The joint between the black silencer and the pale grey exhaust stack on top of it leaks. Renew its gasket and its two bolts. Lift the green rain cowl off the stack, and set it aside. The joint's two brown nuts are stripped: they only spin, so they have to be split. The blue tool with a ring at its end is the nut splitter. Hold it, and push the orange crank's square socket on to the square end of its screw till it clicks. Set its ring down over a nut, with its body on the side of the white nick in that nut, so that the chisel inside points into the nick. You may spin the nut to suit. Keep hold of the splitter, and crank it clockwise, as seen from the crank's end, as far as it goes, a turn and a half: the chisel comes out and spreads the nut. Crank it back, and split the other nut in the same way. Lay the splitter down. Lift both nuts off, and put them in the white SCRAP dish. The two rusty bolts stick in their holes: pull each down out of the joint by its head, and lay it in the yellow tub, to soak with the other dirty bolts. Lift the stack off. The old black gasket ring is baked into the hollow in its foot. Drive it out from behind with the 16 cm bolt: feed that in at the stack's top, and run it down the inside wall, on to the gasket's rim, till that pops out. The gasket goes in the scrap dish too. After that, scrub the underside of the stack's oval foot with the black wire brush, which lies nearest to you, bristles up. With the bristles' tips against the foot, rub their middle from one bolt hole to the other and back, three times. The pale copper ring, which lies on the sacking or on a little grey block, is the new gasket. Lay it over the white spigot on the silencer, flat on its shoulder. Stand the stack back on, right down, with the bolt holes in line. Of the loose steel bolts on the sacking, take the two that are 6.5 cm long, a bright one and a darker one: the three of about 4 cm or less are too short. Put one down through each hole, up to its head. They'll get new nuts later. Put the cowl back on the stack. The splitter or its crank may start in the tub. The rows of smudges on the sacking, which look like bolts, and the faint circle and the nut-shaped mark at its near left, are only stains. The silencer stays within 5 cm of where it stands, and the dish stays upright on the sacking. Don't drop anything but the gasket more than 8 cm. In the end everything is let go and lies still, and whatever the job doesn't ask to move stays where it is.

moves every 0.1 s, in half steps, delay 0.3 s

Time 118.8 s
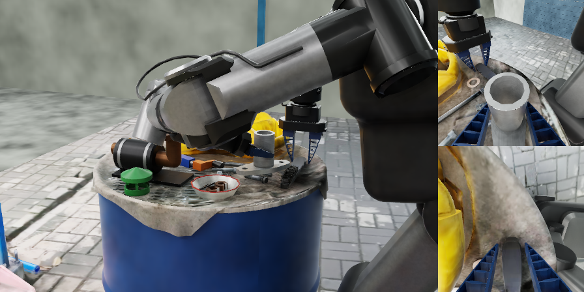C517 R555607562500600501594500466041e600502595 L525585520579542544549499413047e494536432

R494464499500518500511 L405438452491470514490
R491458496500536500511 L404438451491470514490
R487470494501548503506 L404438451491470514490
R488488492501556503500 L405436452492470512490
R489496490500558500500 L422448460495474511490
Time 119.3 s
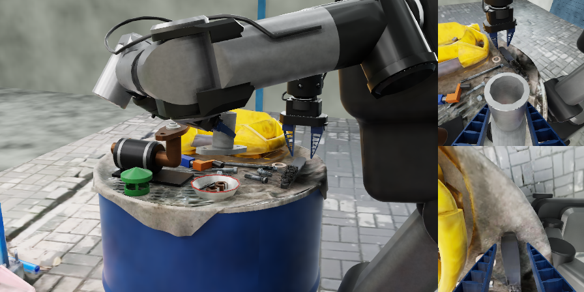C517 R555601561501600500589499454051e601500595 L500570507559556558571497430047e492521413

R488496492500556500500 L436458467496480509490
R487498494502556501500 L457472479497486505490
R487498496503558499500e490518502 L470482488498490504490
R485498495500556500500e490520502 L487492496
R485502495499558502500 L494496499
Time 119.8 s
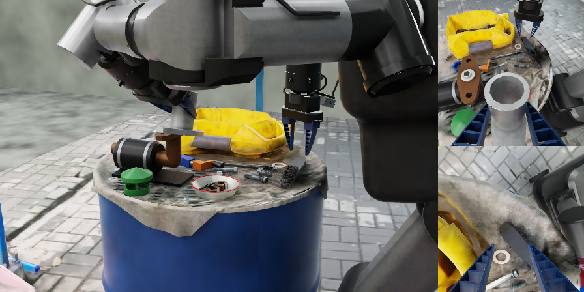C517 R552599559501600500551500414052e600500595 L482558497542564565584500446047e493510403

R487502496500558500500 L497498501
R484502497500558500500 L497498501
R483502498500558500500
R483502498500558500500 L497498501
R481502498500558500500
